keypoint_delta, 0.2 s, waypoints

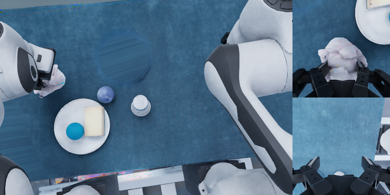R 223 694 235, 3 100 -4, 17 -4 -98, 85. L -348 872 276, 1 100 1, -12 1 -99, 51. Camera 994, 0 97 22, 100 0 0

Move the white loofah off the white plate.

L494522515504499536493500458
